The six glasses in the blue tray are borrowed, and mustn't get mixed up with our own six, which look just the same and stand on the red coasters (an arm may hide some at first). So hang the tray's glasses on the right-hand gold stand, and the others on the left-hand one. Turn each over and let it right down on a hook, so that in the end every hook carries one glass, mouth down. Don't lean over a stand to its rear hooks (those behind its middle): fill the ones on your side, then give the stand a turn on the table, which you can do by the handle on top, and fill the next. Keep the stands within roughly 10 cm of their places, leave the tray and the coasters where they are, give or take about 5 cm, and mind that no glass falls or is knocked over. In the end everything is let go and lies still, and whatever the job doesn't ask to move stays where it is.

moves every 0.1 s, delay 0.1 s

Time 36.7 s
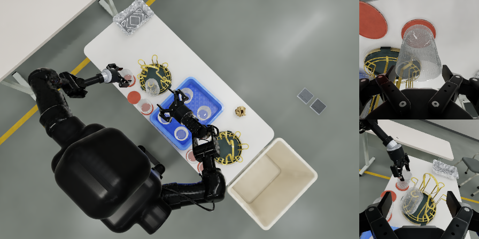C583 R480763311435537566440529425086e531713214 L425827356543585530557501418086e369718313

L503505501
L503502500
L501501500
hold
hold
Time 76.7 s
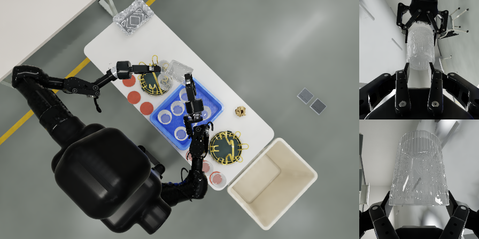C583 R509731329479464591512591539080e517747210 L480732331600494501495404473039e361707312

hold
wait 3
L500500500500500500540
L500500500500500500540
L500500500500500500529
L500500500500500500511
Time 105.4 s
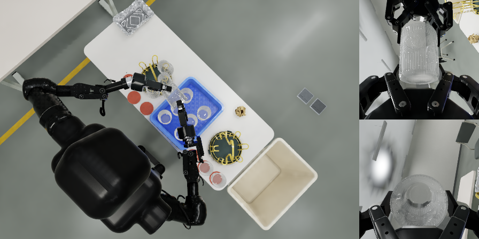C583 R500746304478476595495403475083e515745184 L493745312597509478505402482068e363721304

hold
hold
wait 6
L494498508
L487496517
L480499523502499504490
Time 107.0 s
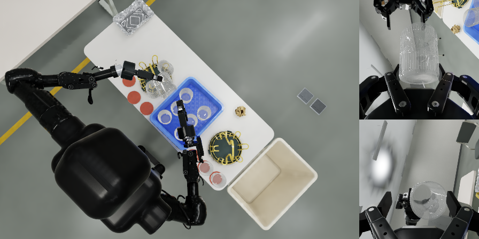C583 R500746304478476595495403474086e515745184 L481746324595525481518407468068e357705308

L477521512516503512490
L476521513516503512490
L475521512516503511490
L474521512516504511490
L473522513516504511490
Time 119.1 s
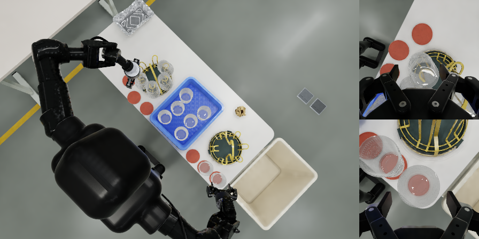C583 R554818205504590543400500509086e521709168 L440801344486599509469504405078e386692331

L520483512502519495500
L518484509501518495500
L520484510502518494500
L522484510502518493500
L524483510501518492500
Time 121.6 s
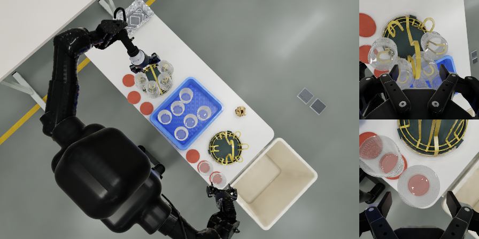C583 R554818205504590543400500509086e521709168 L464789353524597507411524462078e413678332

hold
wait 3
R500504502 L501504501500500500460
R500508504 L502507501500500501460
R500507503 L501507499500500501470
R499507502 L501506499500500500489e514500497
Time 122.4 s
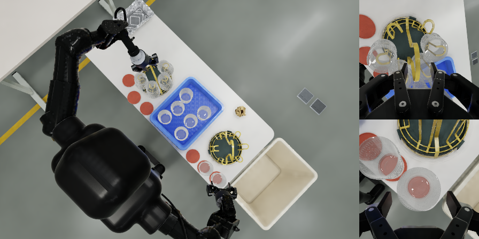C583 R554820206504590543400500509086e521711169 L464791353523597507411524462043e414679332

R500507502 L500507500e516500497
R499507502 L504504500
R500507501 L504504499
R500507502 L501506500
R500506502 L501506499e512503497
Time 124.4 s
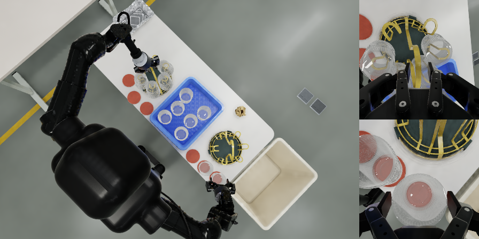C583 R555828210503590543400500509086e524718174 L465797354523597507411524462036e424683330

R500503501 L501503499
R500503500 L501503499
R500503500 L501502499
hold
hold
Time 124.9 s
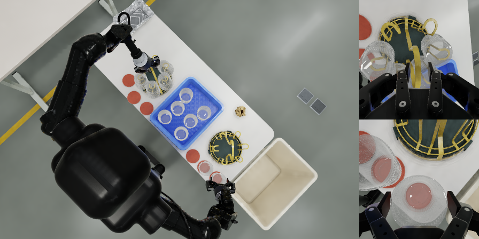C583 R555830211504590543400500509086e524719175 L466798354524597507411525462036e424684330

L499501499
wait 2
L500501499500500501469
L500500499500500501469
L501500500500500500482
hold
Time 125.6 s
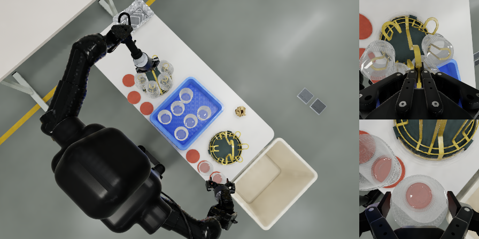C583 R555830210504590543400500509086e524719175 L466798354523597507410524462006e424684330

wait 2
L500500500500500500506
L500499500499496500500
L500498500498492499500
L500498500497486499500
L500498501496482499500
L500498501495481498500
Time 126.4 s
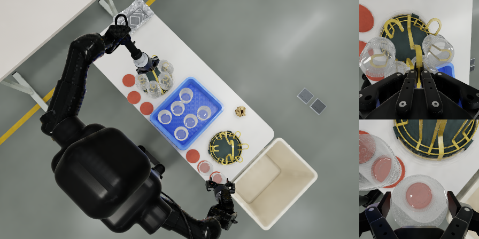C583 R555830210504590543400500509086e524719175 L466798354522597507417523448006e422683331

L499498501495481498500
L499498500495481499500
L499499500496482499500
L499499500496482498500
L499499501495481498500
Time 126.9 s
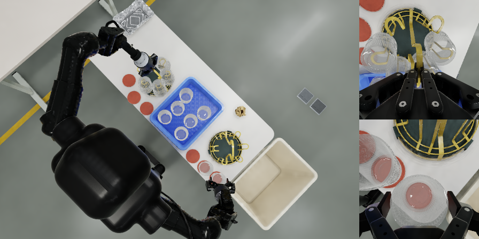C583 R555830210504590543400500509086e524719175 L466798354523597507441519422007e418681332

L499499501495481499500
L499499501496481499500
L499499500496481498500
L499499500495481498500
L498499501495481499500
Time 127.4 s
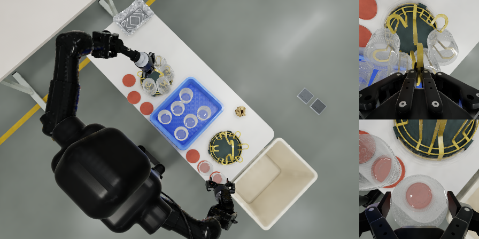C583 R555830210504590543400500509086e524719175 L467798354523597507472513405007e413679332

L499499501496481499500
L499499501496482499500
L499499501496482498500
L498499501496481498500
L498500500495481499500
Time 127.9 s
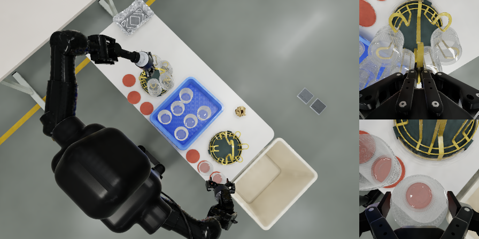C583 R555830210504590543400500509086e524719175 L467798354523597507511504401007e409679333

L498500500495481499500
L498500501496482499500
L498500501496482499500
L498500500495481499500
L498500500495481499500
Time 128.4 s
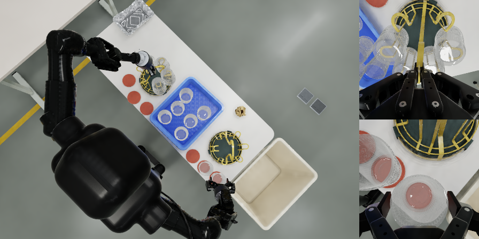C583 R555830210504590543400500509086e524719175 L467797355523597507541496409006e407679333

L498500500496482499500
L498500500496482499500
L498500500496481498500e492505501
L498500501497485499500e493505501
L497500501497489499500
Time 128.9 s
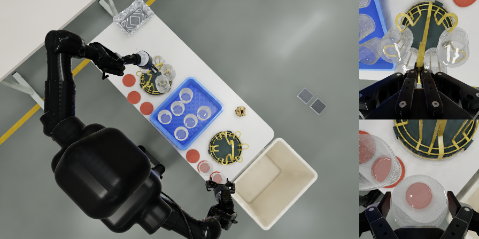C583 R555830210504590543400500509086e524719175 L467797354523597507569488428007e405680333

L497500501499495500500
L498500501
hold
hold
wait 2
R500500500500500500473 L499500501500500500540
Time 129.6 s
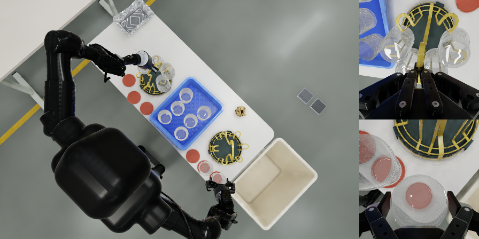C583 R555830210504590543400500509086e524719175 L466797355523597506573487433007e404681333

R500500500500500500473 L499500501500500500540
R500500500500500500481 L500500500500500500540
R500500500500500500481 L500500499500500500540
R500500500500500500481 L500500500500500500529
L500500500500500500515
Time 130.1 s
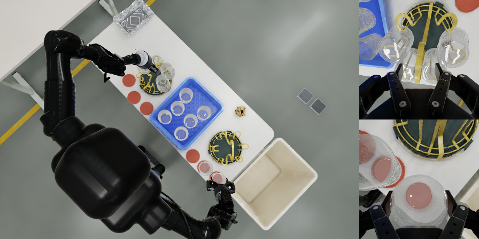C583 R555830210504590543400500509079e524719175 L466797355523597507573487433068e404681333

hold
hold
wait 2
R500494500 L500499500
R500488500 L500498500
R502476499 L498491499
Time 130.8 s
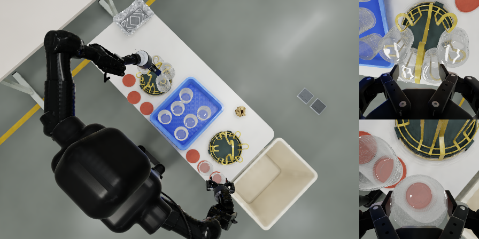C583 R554829211503590543400499509079e523717174 L466797355523597507573487433077e403680333

R503466500 L496484498
R503461501499502501490 L496479500501499498500
R502459502499505502490 L496478501503499497500
R502468505499505502490 L498487502504499496500
R502478505499504502490 L501495502505499494500
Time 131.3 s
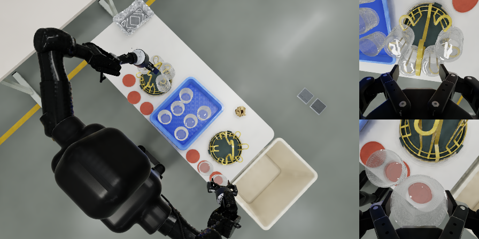C583 R554813210502591540401497514079e521705169 L465789354526596509573487433077e398676332

R500483506500503502490 L500500500504498495500
R501483506500504501490 L499502499503498496500
R501488505 L500502500503499497500
R501488506500503501490 L500502500503499497500
R500486506499504503490 L502502501504499495500
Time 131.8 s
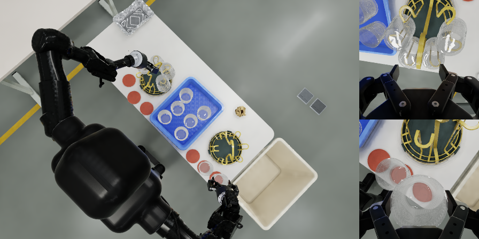C583 R553806212501592538402493520079e519700167 L466788356534592518574485434077e396678332

R501488506 L501503499502499497500
R501490508500503501490 L501504498502499497500
R498489509499504503490 L505502501504499495500
R498487512500504503490 L505503501504499495500
R498488513500505503490 L505503501504499495500
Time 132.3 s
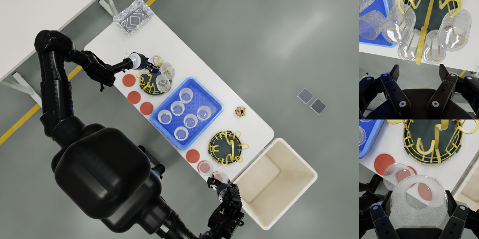C583 R552801215499593536404488526079e519698166 L467788357541588525574484435077e397681333

R499492509500503502490 L504503501503499496500
R498493510501503502490 L504504500502500497500
R496494512501504504490 L507502502503499495500
R497494513501503503490 L507501502503499495500
R497494513501502503490 L507503501503500495500
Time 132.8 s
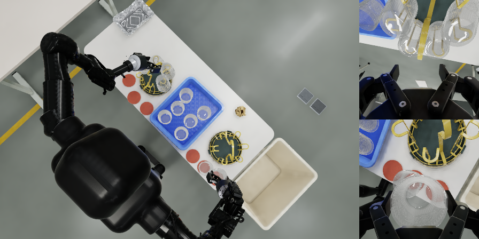C583 R549799219495593536407482534079e519697166 L470788359548582532574482435077e398687333

R496494514501503503490 L510502503504499493500e496520499
R498495511 L507503500502500496500e493517499
R497495511501501502490 L500507500501499497500
R496495513502503503490 L506503504502498494500
R497495512502502502490 L507502501502499495500
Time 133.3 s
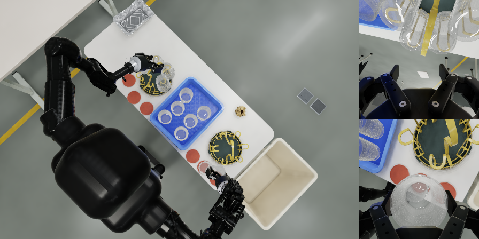C583 R547797224492593537410477538079e520698167 L474788361555575537573478435077e397694333

R496495511501501502490 L508502499501500496500e494516497
R496494514502502503490 L511500501501500494500e491519496
R497495513503501502490 L501505502501499496500
R497495511502501502490 L503503499501500495500
R495494513502502503490 L510497498500500493500
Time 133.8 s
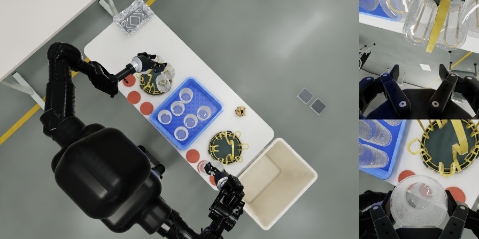C583 R545795229489591539413472540079e520698168 L478788363562568540571473435077e395701331

R496494512502502502490 L508499499500500495500e491514495
R497494511502501502490 L507499498500500495500e488515494
R496493513503501503490 L501502497499500495500
R497493512503501502490 L501501497499500496500
R497493511503501502490 L505497496499500496500
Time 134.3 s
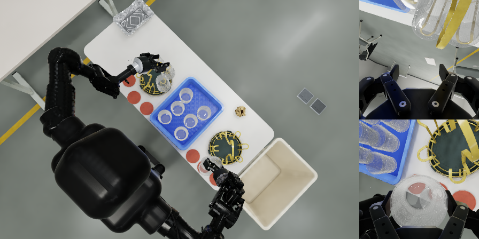C583 R543793234486589543416466542079e521699169 L482786362569560540567466434077e392707329

R495492513503502503490 L507494494498501495500e489510494
R496493511502501502490 L505495495499501496500e486511493
R496493511503501502490 L497501495498500497500
R496492513504501503490 L500497493497500496500
R496494511503501502490 L502494496498500496500
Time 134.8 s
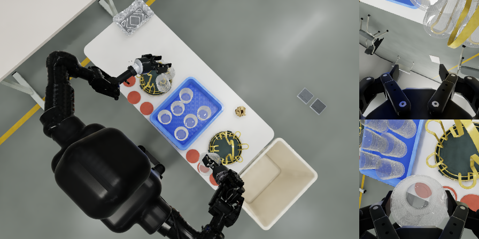C583 R540791239483587547419461543079e521699170 L485783360574555538563459434077e388710327

R490483524506503506490 L504484486495503491500e483505493
R483472539511504510490 L506473475492504486500e476505490
R481467544514503511490 L499477470491504489500
R482468539513503510490 L498478471491505490500
R483467537513503510490 L498472473491505490500
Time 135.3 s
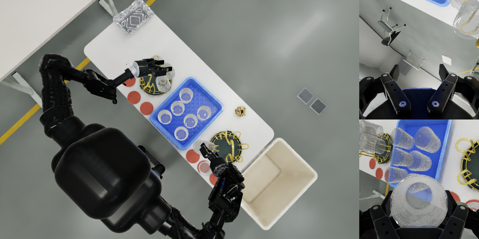C583 R533780254474575561429442541079e522700171 L488771349586544527550441436077e381710324

R484466536514503509490 L496473473490505491500e477496490
R484464536515503510490 L497473472490505490500e477498489
R483463536516503510490 L493480470490505492500
R483464535516503510490 L495479471490506492500
R483465533516503511490 L497475474490506491500
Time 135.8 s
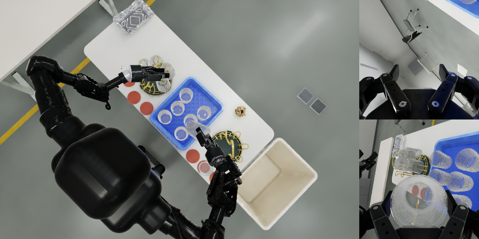C583 R525763272467551579445421528079e523701173 L488757334595530511531423444077e372708321

R484467530515502510490 L496478477490505492500
R485470527515502509490 L497479478491505493500e487498492
R487471525515502509490 L498481480491505493500e488500491
R487473524515502509490 L496486479490505493500
R487473524515503509490 L498484481490506493500
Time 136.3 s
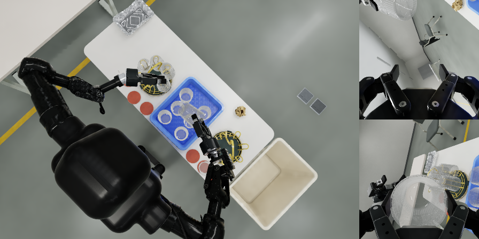C583 R518747288466519592462407505079e526707177 L487744321599515496512410458077e367706318

R487474522514502510490 L500482481490506492500
R488476521515502510490 L501482483491506491500
R489477520515503510490e501529510 L501484484490506491500
R490480518514502509490e499532509 L502485487490506491500e496513491
R492481516513502509490 L504487489490506491500e497517489
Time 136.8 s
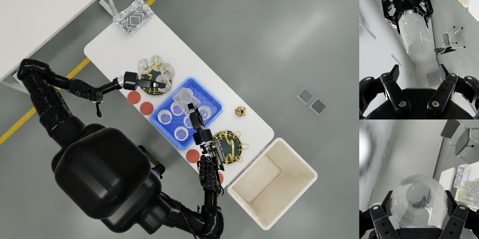C583 R512736298469492595477404485079e527715182 L487735313599499484494404472077e366706317

R495488509508501505490 L501497493493503496500
R498494503503500502490
R501496500
R500496500
R500496500
R500496500
R500497500
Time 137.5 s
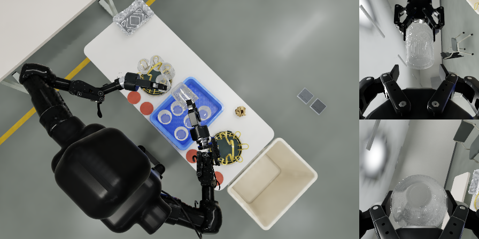C583 R511733301471482594483404477079e527721184 L488733311598492481488403479077e366710315

hold
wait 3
L512499497
L523499495
L519496495
L516496496e506516495
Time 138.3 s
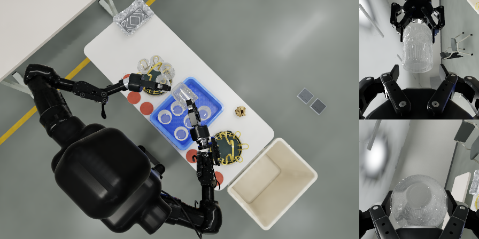C583 R511733301471482594484404476079e527721184 L493733310598492481488403480077e368714315

L515499497e505517493
L513501496
L511501497
L507499499
L506499500
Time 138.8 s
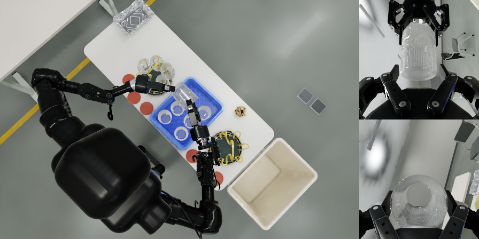C583 R511733301471482594484404476079e527721184 L499732309598492481488403480077e371720314

L507500500
L508500499e503510494
L507500499e503510494
L506502498
L504502499
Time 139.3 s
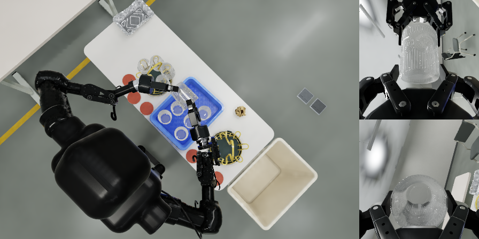C583 R511733301471482594483404476079e527721184 L503732308598492481488403479077e373723312

hold
hold
hold
L500501500500500500478
L500500500500500500477
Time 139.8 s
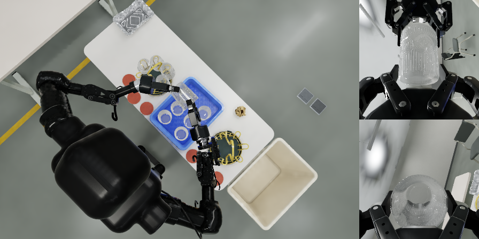C583 R511733301471482594483404476079e527721184 L504732308598492481488403480074e374723312

L500500500500500500485
L500501500500500500487
L500501500500500500487
L500500500500500500487
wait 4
R500500500500500500514
R500500500500500500508
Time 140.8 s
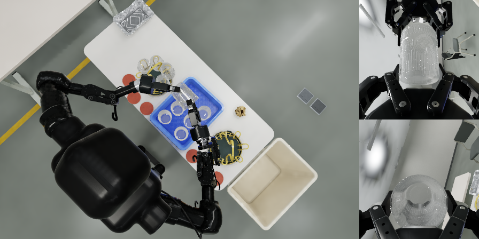C583 R511733301471482594483404476079e527721184 L504732308598491481487403480069e374724312

R500500500500500500507
Re498506498
Re498506497
hold
hold
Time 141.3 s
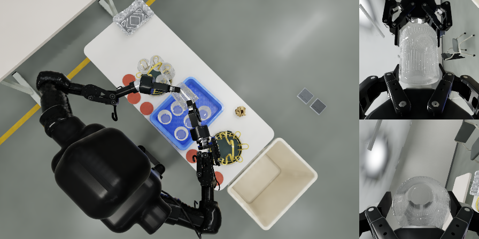C583 R511732301472481594483404476086e527722184 L504732308598492481488403480069e374723312

hold
hold
L493499508
L486499516
L480500522502500503490
L477500524504501506490
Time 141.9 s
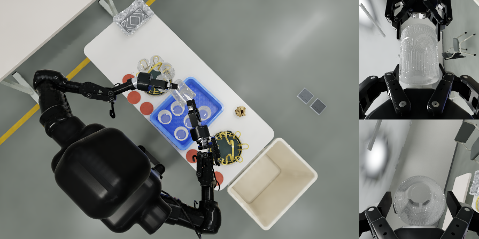C583 R511732301472481594483404476086e527723184 L500732312598492481488403480069e371720313

L477503521509502509490
L479507518513502513490e482465503
L479512514513502515490e484466501
L478518510512503515490
L479522508513503515490
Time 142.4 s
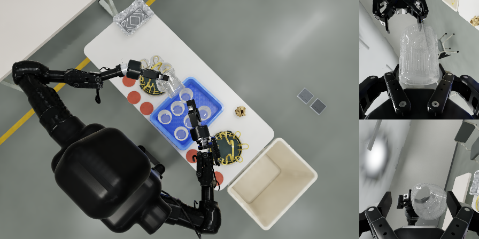C583 R511732301471481594483404476086e527723184 L489735322596515478506407463069e363703315

L480521508514501514490
L479524504513501514490
L478526503513501514490
L478527503513500514490
L478527502513500513490
